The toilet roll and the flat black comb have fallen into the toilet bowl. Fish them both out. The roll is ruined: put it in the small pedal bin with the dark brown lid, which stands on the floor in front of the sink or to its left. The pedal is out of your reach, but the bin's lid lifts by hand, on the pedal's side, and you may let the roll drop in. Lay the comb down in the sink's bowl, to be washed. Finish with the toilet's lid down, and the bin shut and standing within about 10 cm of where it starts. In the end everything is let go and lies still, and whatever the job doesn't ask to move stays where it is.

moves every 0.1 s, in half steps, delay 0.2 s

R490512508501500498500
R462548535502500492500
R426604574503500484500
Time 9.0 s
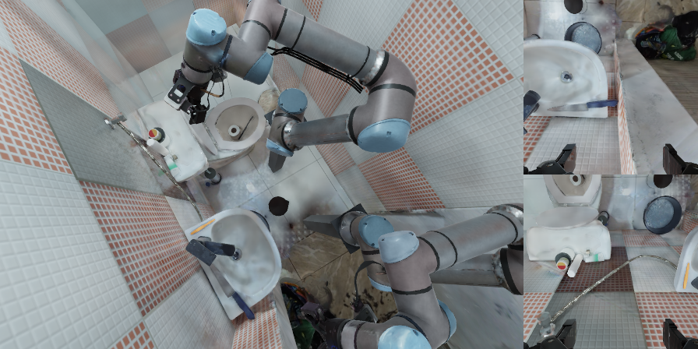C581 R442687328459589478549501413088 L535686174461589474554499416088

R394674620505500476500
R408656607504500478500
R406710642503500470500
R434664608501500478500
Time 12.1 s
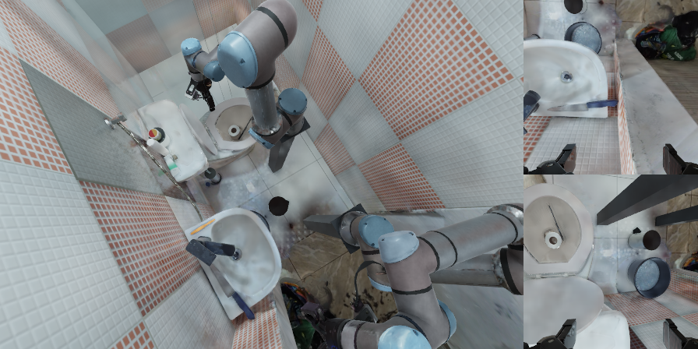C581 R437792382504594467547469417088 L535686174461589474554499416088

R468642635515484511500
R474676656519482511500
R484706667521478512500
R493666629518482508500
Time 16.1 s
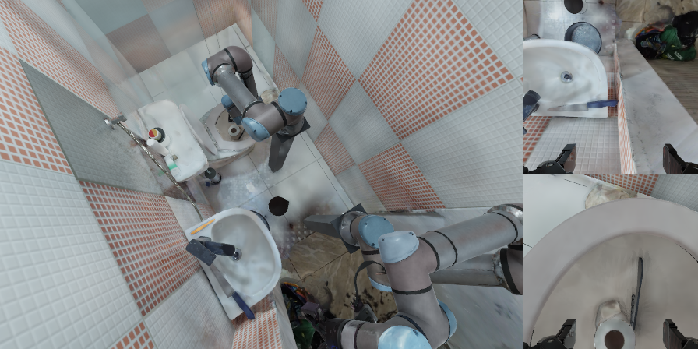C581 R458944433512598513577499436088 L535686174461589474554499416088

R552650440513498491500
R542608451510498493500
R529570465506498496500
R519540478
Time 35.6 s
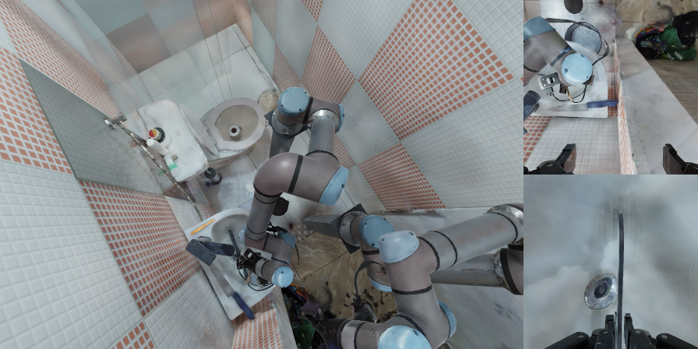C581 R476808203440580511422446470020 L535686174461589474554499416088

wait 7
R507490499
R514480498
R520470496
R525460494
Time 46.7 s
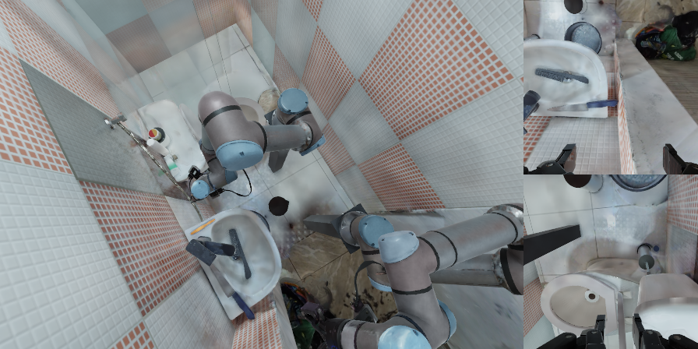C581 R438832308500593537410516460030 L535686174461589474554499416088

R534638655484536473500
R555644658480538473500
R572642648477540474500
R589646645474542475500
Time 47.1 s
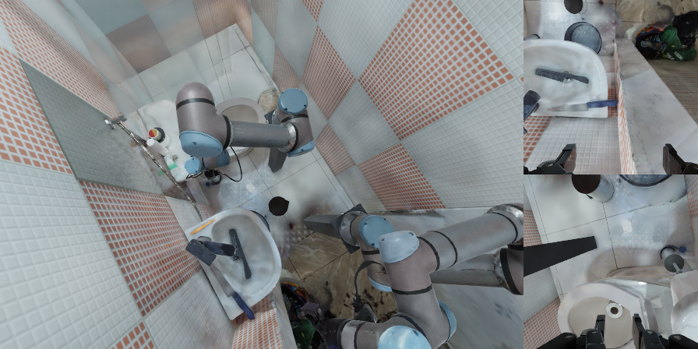C581 R439851330518594529407526474030 L535686174461589474554499416088

R600640632472544476500
R603626610472542480500
R597606585474536484500
R582584560478530490500
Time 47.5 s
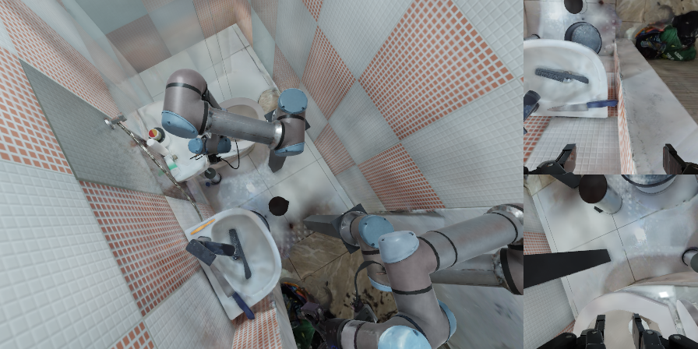C581 R448868348532593516407534486030 L535686174461589474554499416088

R563560540484522492500
R542538524489514495500
R525522512493508497500
R515512507496504498500
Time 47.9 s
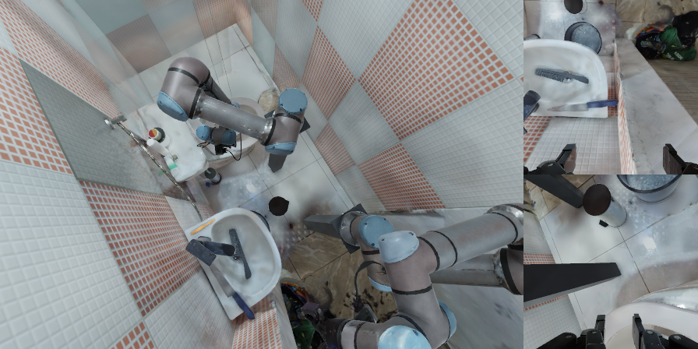C581 R458878357538592503408538495030 L535686174461589474554499416088

R508506502
R504504500
R504502500
hold
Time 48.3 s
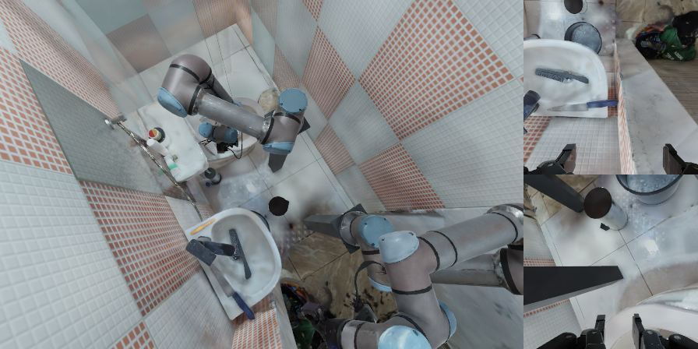C581 R460880358539592500408539497030 L535686174461589474554499416088

hold
R496510505
R477534520498502504500
R452574546494502508500
R427620581493504515500
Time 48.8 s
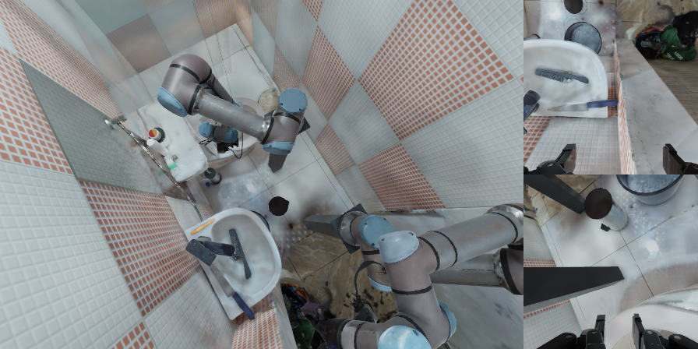C581 R461881358539592500408539497030 L535686174461589474554499416088

R409668615491504520500
R403712647490504526500
R425674624493502521500
R434698642495502524500
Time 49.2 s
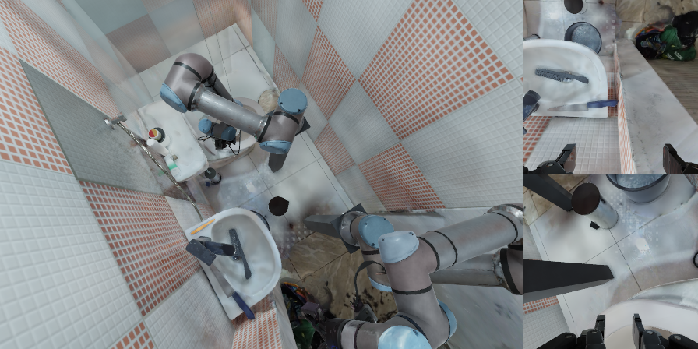C581 R453894366534594496406534497030 L535686174461589474554499416088

R451716658496502527500
R467676628498502523500
R482698644499502526500
R502710648503502528500
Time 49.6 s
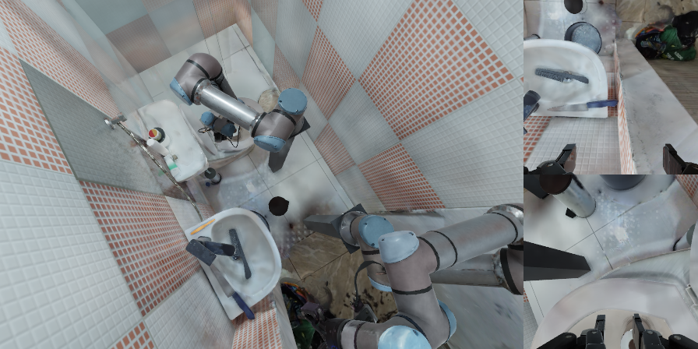C581 R445918383525597493403524497030 L535686174461589474554499416088

R506668620503500521500
R524680624507500523500
R540678618509500524500
R553680615510500522500
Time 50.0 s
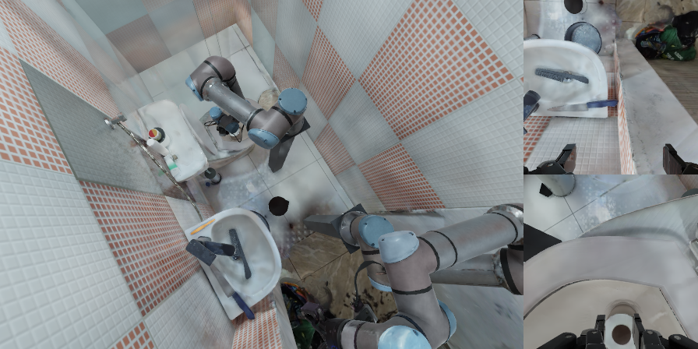C581 R444941400514599493401514498030 L535686174461589474554499416088

R560668603510500522500
R559642582511500518500
R547604559509500513500
R532566537507500508500
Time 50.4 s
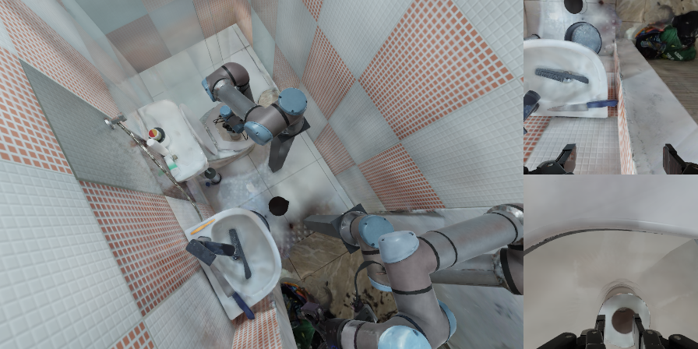C581 R449962413505600496400505498030 L535686174461589474554499416088

R517538521505500504500
R508518512
R501508507
R500504504
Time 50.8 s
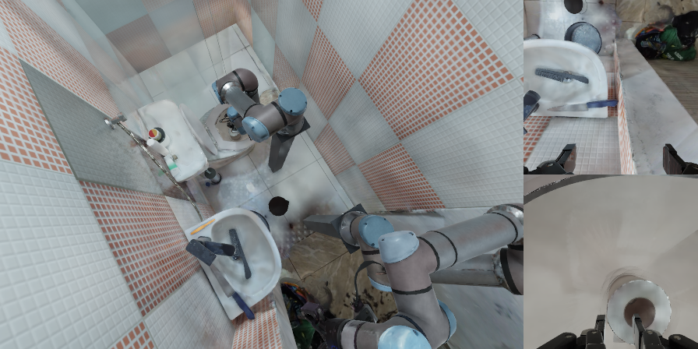C581 R454972418501600499400501499030 L535686174461589474554499416088

R498500504
hold
hold
hold
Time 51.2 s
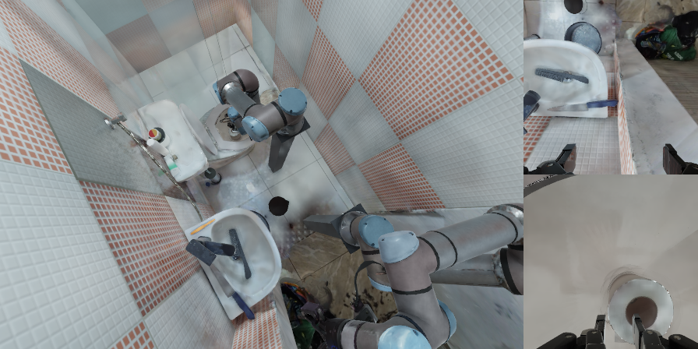C581 R454973419500600500400500499030 L535686174461589474554499416088

hold
L488514508502504496500
L457550531507512490500
L413608570513526477500
L371680621520544461500
L390660610518538466500
L381714657522550453500
L417664622517538464500
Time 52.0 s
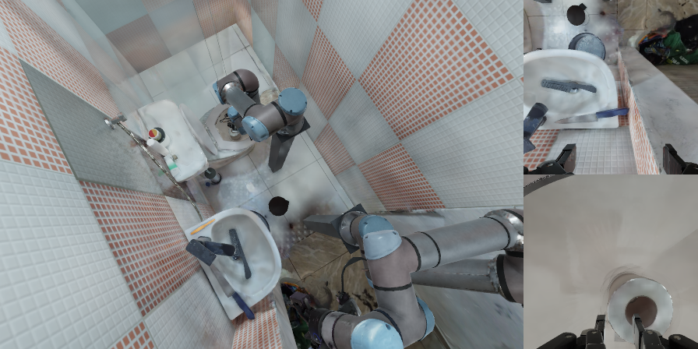C581 R454973419500600500400500499030 L526697181467592482546499411088

L419720674521550450500
L447672638516538461500
L463732690521550446500
L481680650515540458500
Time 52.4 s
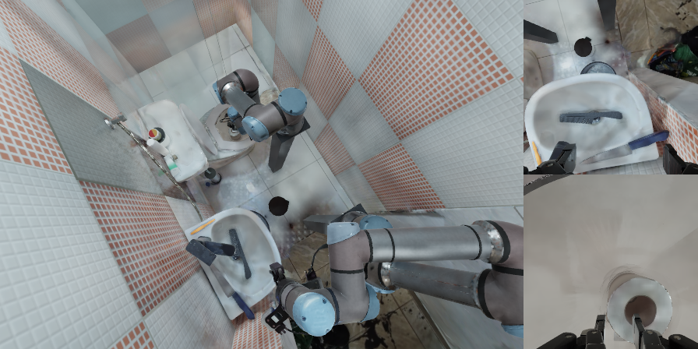C581 R454973419500600500400500499030 L514719198481598495528500404088

L511734695518552442500
L519680650512540455500
L559724686514550441500
L556670641510538454500
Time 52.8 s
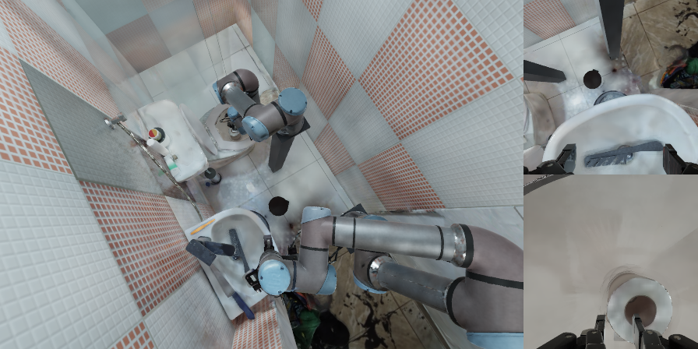C581 R454973419500600500400500499030 L510744218501600504510503401088

L599704663509544442500
L583652620505534456500
L625674631504540444500
L657678623502542439500
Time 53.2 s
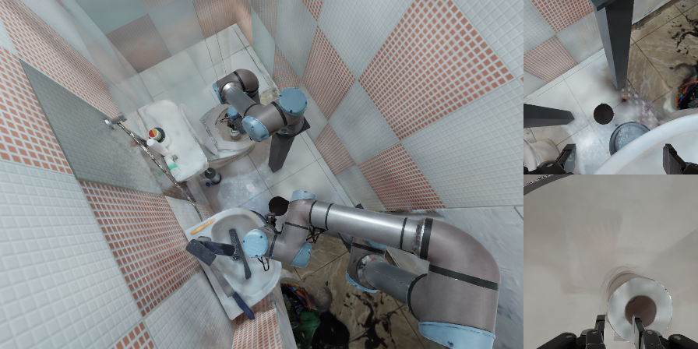C581 R454973419500600500400500499030 L517768237524597506493508401088

L633642594500534452500
L648634580499534451500
L638610559498528457500
L617586543497524463500
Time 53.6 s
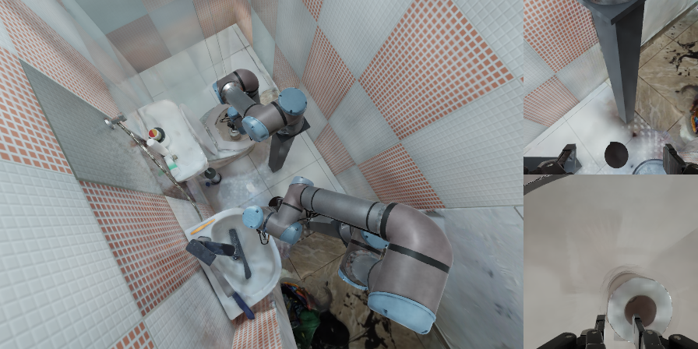C581 R454973419500600500400500499030 L532788252546589502480512403088

L585558526498516475500
L552534515499510484500
L528518506500504491500
L514508502
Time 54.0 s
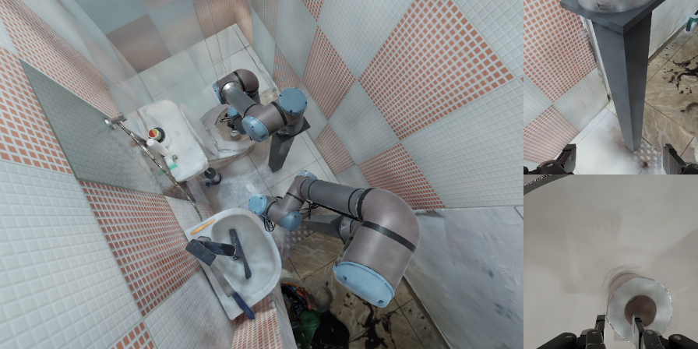C581 R454973419500600500400500499030 L546799258558581496472515405088

L508504502
L504502502
hold
hold
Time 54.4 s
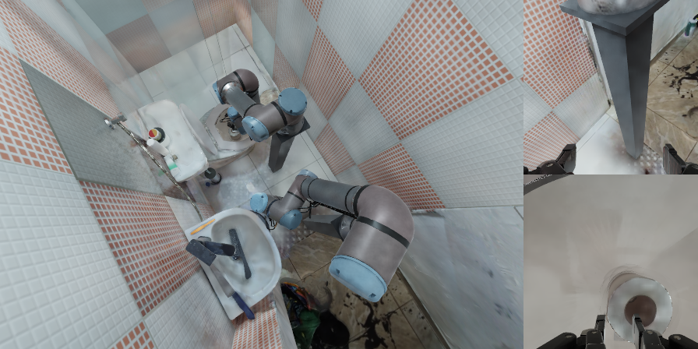C581 R454973419500600500400500499030 L549800258561579495471516406088

hold
L495504502499502502500
L485514508501504503500
L467532518502506505500
L446556530505510509500
L424582544505512513500
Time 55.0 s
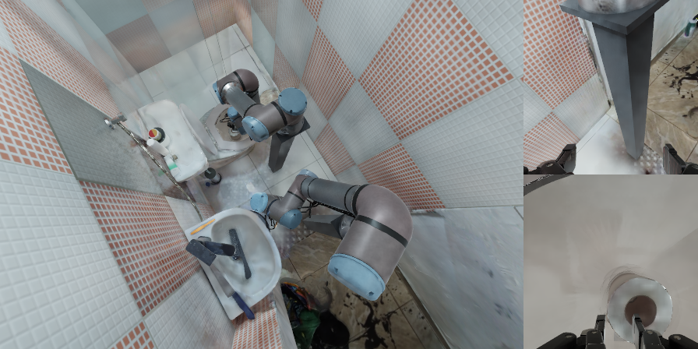C581 R454973419500600500400500499030 L549801259561579495471516406088

L406612556508516517500
L392640567509518519500
L383670576510522522500
L378700582511524523500
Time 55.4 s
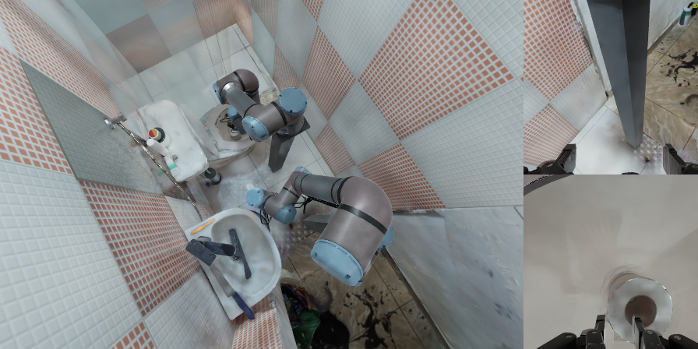C581 R454973419500600500400500499030 L541810264557582494466516408088

L380728583512528526500
L411682564510522520500
L417702561510522522500
L427722557511524525500
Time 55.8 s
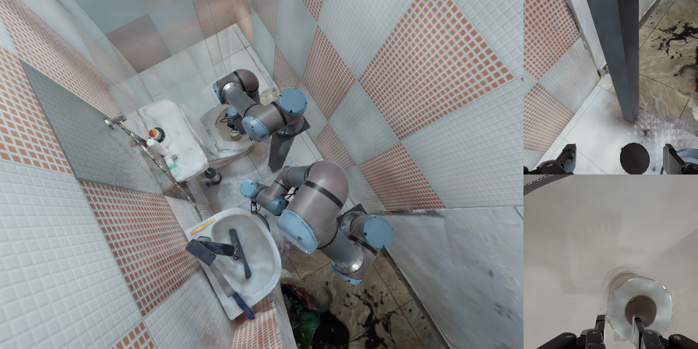C581 R454973419500600500400500499030 L527832273548587492455517412088

L433758555512528527500
L449710543510522522500
L460728534511524523500
L474742523511524525500
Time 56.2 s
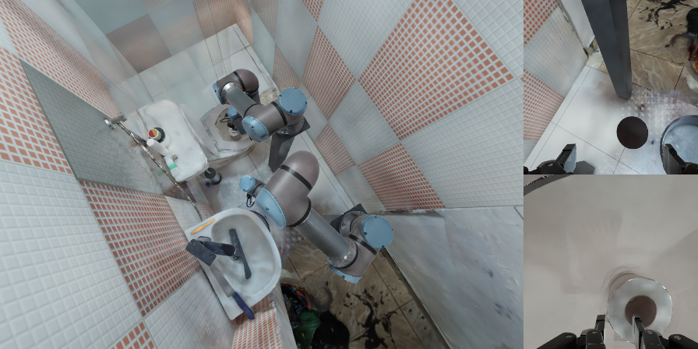C581 R454973419500600500400500499030 L517858280539592492445516418088

L488768512512528527500
L496716505510522522500
L512722492509522524500
L527724480509522524500
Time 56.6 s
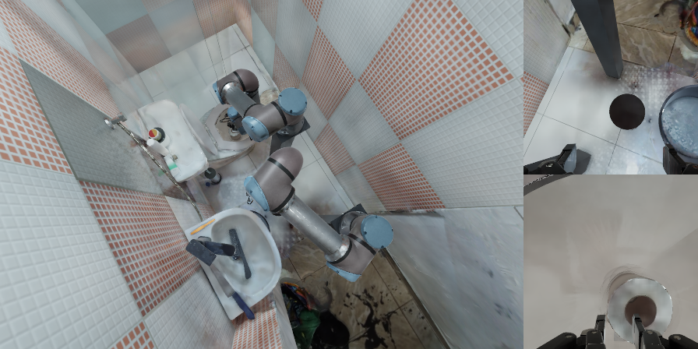C581 R454973419500600500400500499030 L514887284529596493436514425088

L543734465510524527500
L557736449510526527500
L570726435510526527500
L577704425511524525500
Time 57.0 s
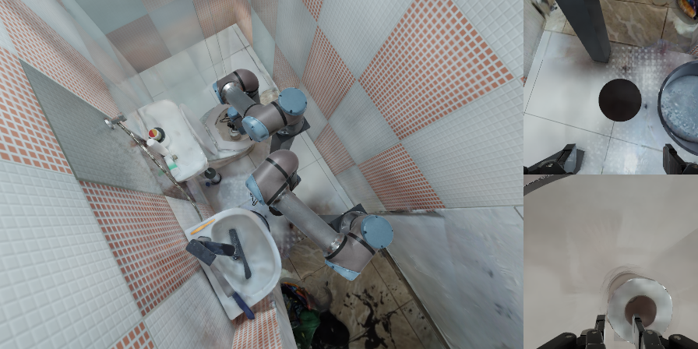C581 R454973419500600500400500499030 L516914282518598495427510432088

L578678422509522524500
L576648421508518521500
L569620426507516519500
L557592438504512515500
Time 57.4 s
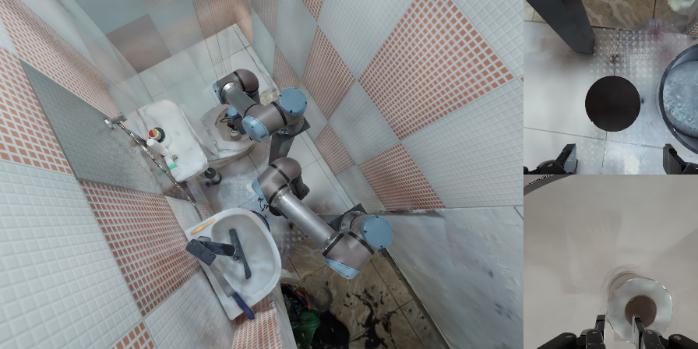C581 R454973419500600500400500499030 L525940274508600497420505440088

L542564453504508511500
L525538470503506508500
L513522482
L504510491
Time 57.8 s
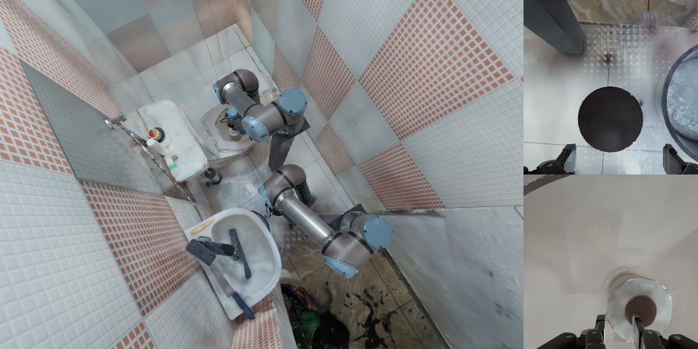C581 R454973419500600500400500499030 L533952266501600499417501445088

L502504496
hold
hold
hold
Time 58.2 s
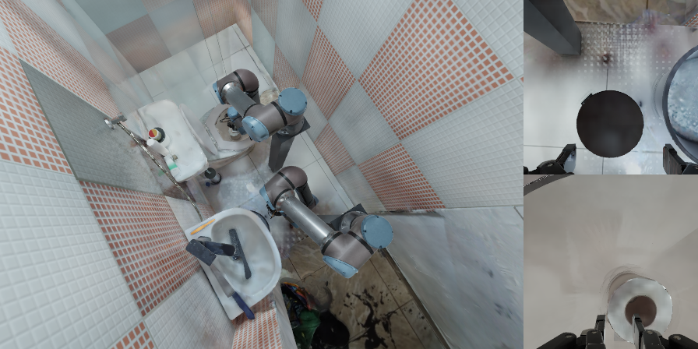C581 R454973419500600500400500499030 L534954265500600500416500446088

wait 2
L501508503498498499500
L507526508493498501500
L519554516483498503500
L530584521474496508500
L540610527466496515500
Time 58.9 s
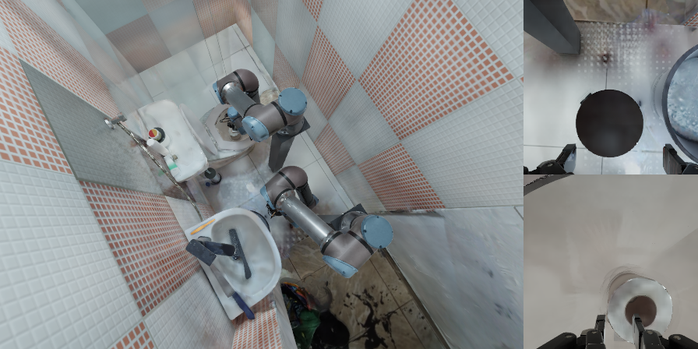C581 R454973419500600500400500499030 L534955265499600499416499445088

L546628530462498524500
L547636533462498535500
L543634531465502543500
L536624532470504550500
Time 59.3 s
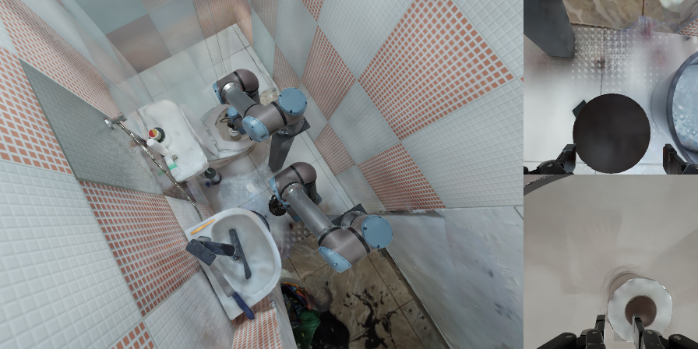C581 R454973419500600500400500499030 L538967268494599487417487445088

L528610530478506552500
L521590530485508551500
L514570526492508545500
L509548519497508536500
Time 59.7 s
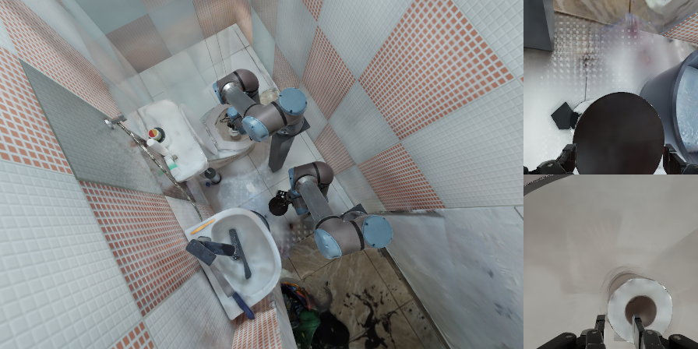C581 R454973419500600500400500499030 L543983272475593474421465449088

L505530513498506523500
L503516508500504513500
L501508503499502506500
L502504501
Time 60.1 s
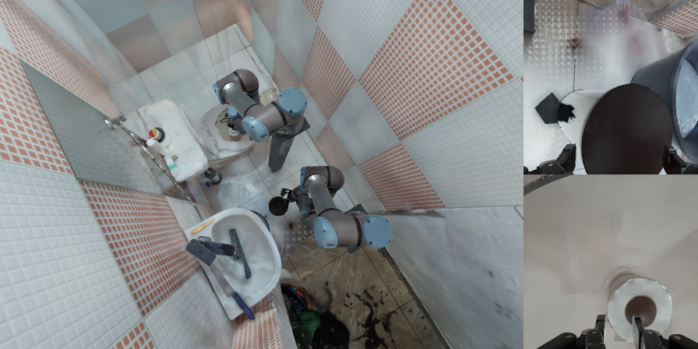C581 R454973419500600500400500499030 L544990275460587473427452453088

hold
hold
hold
hold
